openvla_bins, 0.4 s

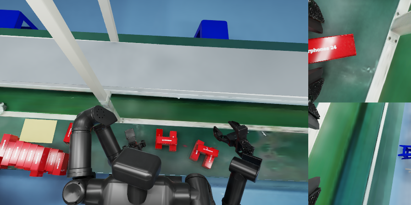R 394 122 1154, -27 -54 80, 95 -30 12, 82. L -126 262 1217, -13 -1 99, 95 -28 12, 63. Camera 1277, 1 -35 -94

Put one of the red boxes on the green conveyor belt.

128 128 128 128 128 128 255 127 127 126 128 128 129 80
